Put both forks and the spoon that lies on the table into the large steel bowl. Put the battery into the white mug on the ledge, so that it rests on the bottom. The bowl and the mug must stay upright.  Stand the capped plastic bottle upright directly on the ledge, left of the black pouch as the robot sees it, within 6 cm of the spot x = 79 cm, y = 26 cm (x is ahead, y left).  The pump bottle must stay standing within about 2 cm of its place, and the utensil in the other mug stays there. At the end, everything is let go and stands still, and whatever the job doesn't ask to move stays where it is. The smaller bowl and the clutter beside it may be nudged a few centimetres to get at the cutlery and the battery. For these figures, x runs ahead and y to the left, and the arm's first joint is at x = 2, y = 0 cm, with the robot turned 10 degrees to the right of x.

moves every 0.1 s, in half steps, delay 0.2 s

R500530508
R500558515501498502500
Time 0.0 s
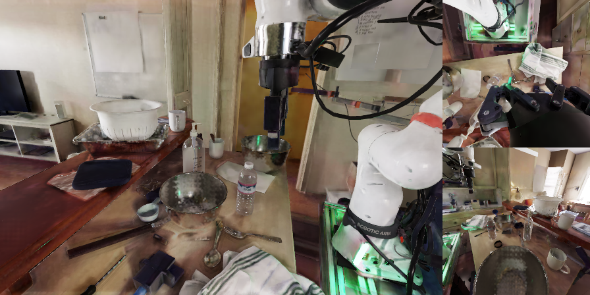C522 R530542356511599497463501407088e642475360

R498564516
R498576522502494509500
R497582524500490515500
R499590527501486517500
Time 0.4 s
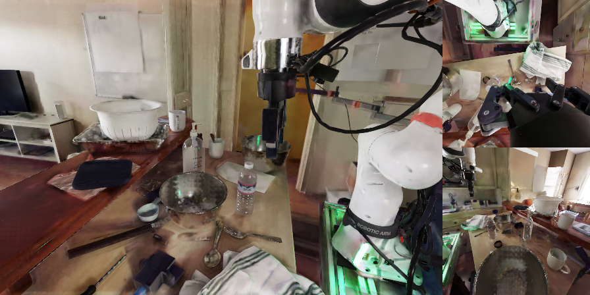C522 R530550358511599497462501407088e642475360

R504592528502486521485
R508592529502486523485
R508590529502484523488
R511590528502484523481
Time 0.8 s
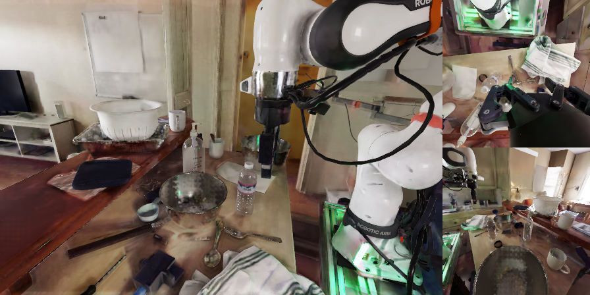C522 R529564362505600499467500406076e644476360

R509590527501484525484
R507590527501484525484
R505590524501484525475
R505588524502484523484
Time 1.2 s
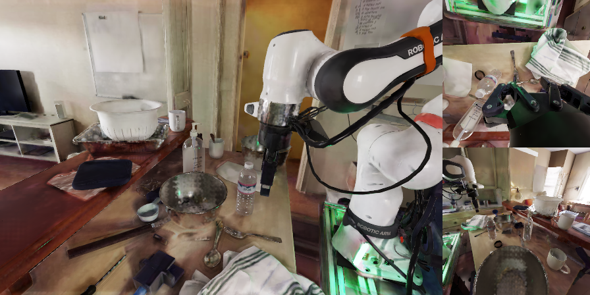C522 R530578367495600501474500403058e647477361

R504588524502486523485
R504588524502486523494
R502592521500486521500
R496590530505486520500e464642190
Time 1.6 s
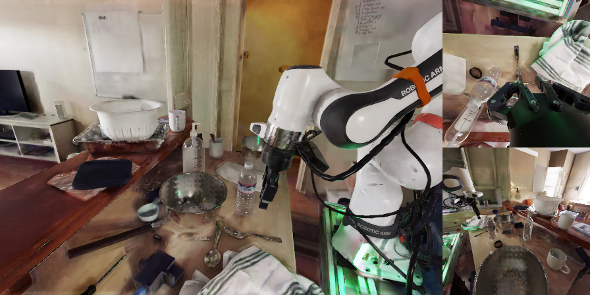C522 R531593369485599500481497402041e647479354

R491576545511490520500e463650207
R493580554514490516500e451632255
R497578555513492512500e443602319
R498566549512492510500e444564384
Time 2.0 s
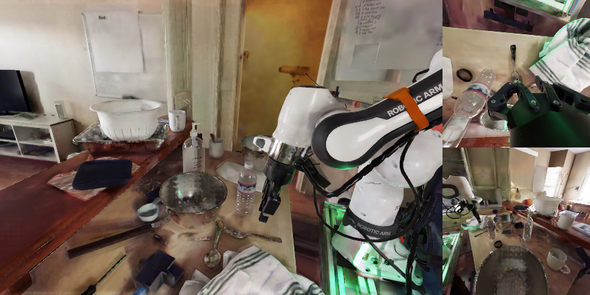C522 R530601369479598498484495401041e644485337

R496546534509494507500
R493530519505494505500
R490522512505496505500
R489520509503496505500
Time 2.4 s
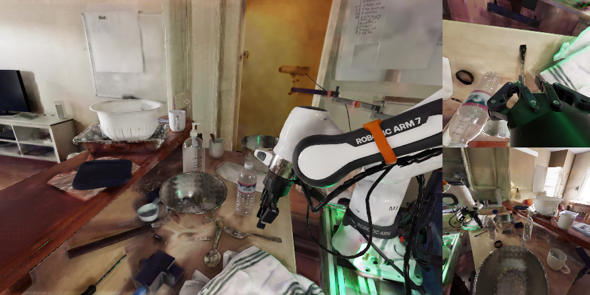C522 R531610375477597502486499401041e637493320

R491522510
R491522510
R489522509
R488518507
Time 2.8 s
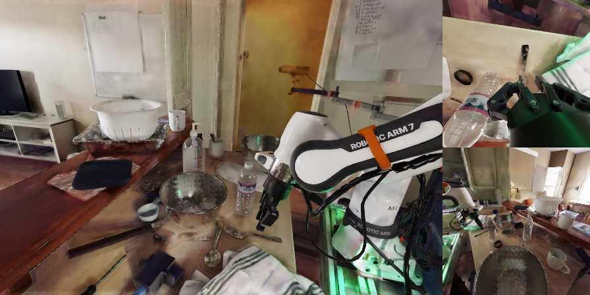C522 R531613375476597503487500401041e635493319

R486510504
R483506501e476492497
R484502499
R483502501503498505500
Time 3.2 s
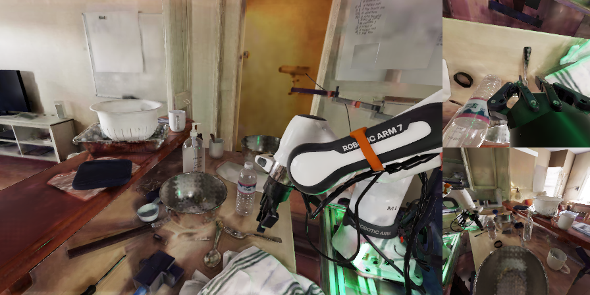C522 R532615376476597502487499401041e632492319

R483500501
R487500502
R491500502
R496500501
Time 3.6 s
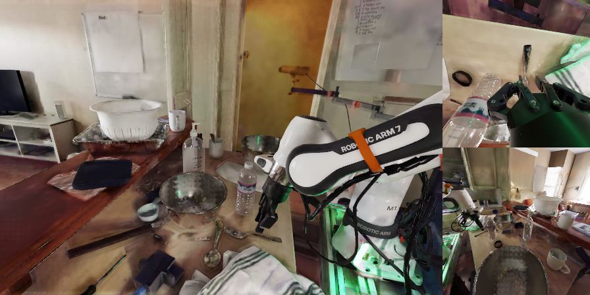C522 R530615376475597503488500401041e631492319

hold
hold
hold
hold
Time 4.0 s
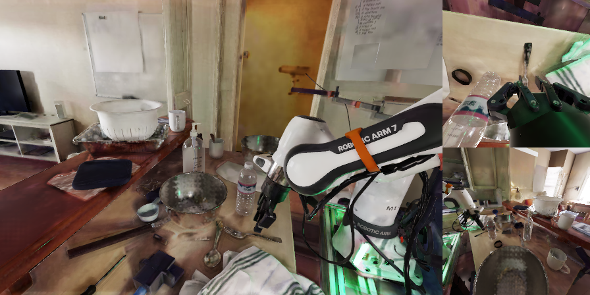C522 R530615376474597503488500401041e630492319

hold
R500506500
R498512501
R495516503
R493518504498498499500
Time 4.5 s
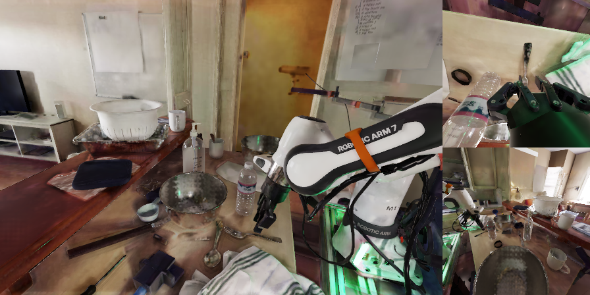C522 R530615376474596503488500401041e629491319

R491518504
R493514502
R493514502
R494516500
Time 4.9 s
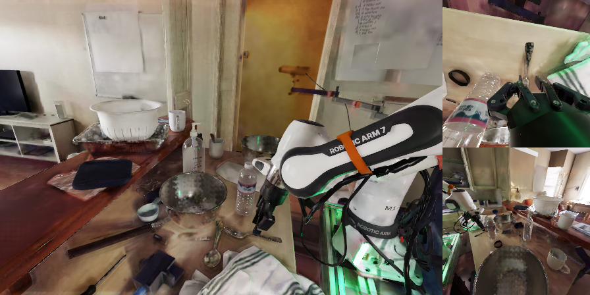C522 R529618377474597503489500401041e624491318

R492518500500498500500
R491518502
R491518504
R491518504500498500500
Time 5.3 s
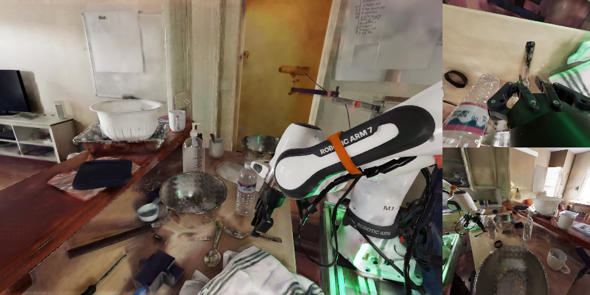C522 R528620377474596503490500401041e620490318

R493514502
R495510503
R498506501e481490509
R498506501e482488512
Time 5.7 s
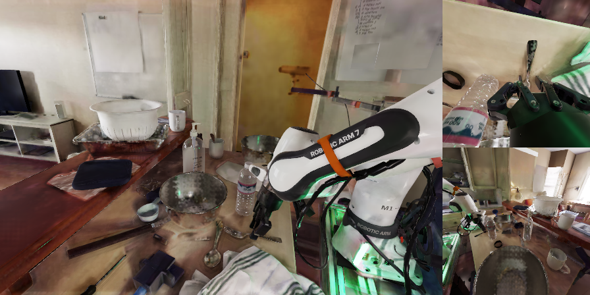C522 R527623377474597502490500400041e615489318

R500506500
R500508500
R499508502
R499508504
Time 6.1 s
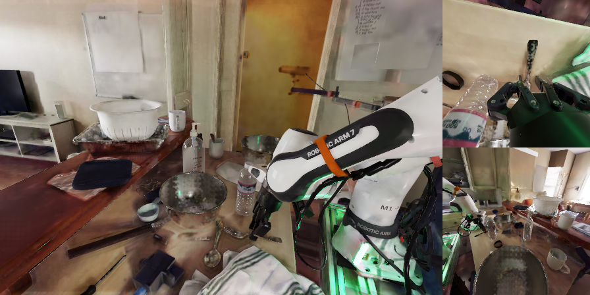C522 R527624377474596502490500400041e613489318

R497506503
R497506503
R497506503
R499506504e483492510
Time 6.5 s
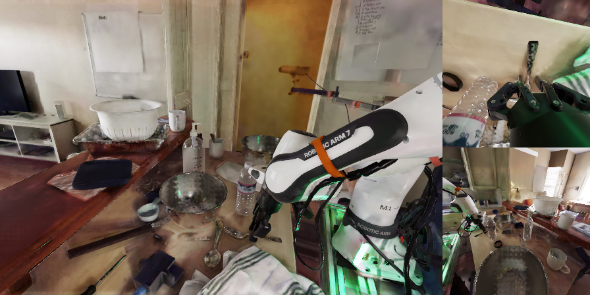C522 R527625377474597502490500400041e612489319

R499506504e482490512
R499506502
R500506500
R499506502
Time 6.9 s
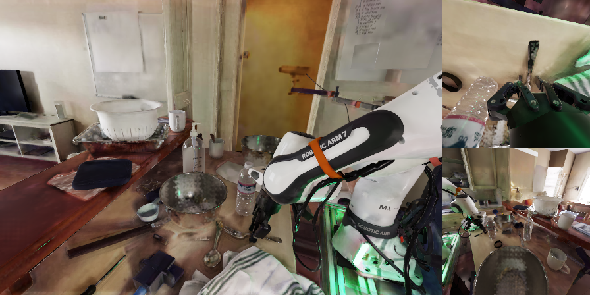C522 R527626377474596502490500400041e610488319

R499508502
R500500500
R500500500
hold
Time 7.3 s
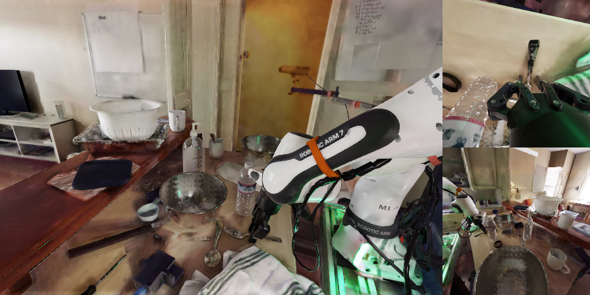C522 R527626377473596502490500400042e610488319

hold
R500498500
R500496500
R502494501500500500460
R502494501500500500460
R502496501500500500461
R504496499501500498471e500488515
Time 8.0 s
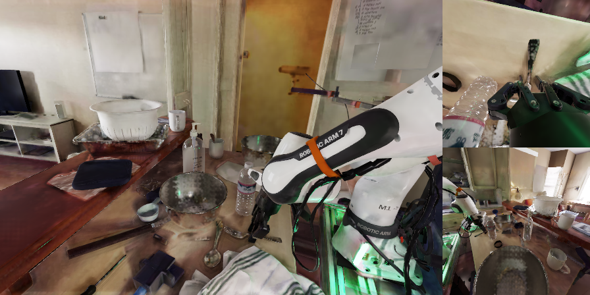C522 R526625377473596503490500400025e609487320

R504498499501500498480e500488515
R506498500501500498489
R504498499498500499492
R504498499500500500492
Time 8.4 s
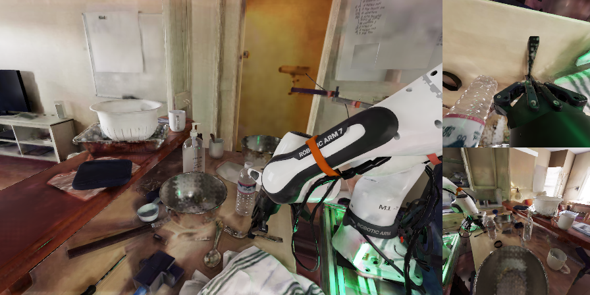C522 R526625377473596502490500400008e609487321

R504498501500500500492
R505498504
R505500505
R503500505
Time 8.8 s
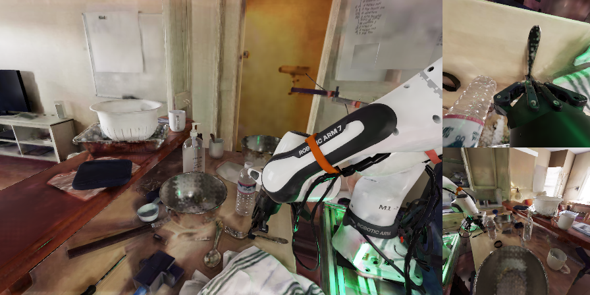C522 R527625376473596502490499400008e609486322

hold
hold
hold
hold
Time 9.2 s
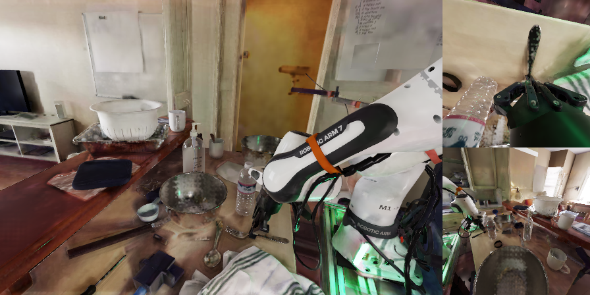C522 R527625377473596502490499400008e612485323

R492470485
R487442467
R471422434500508500492
R461418404499514498492
R452416391501518498492
R442412390501522498492
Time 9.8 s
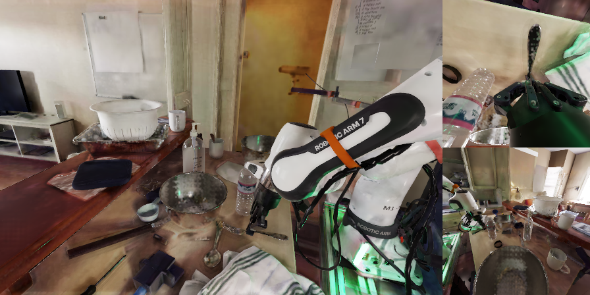C522 R522615367474597502488499401008e622485325

R442400411501524498492
R447390431501526498492
R465380476501526498492
R483374508501526496492
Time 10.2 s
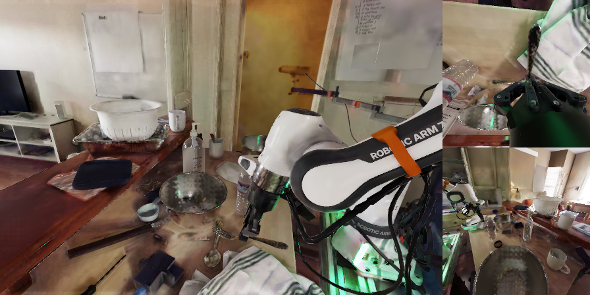C522 R514601353475597504478498402008e633490322

R507376550501528496492
R524380576501528496492
R537394596500530494492
R546406609500530494492
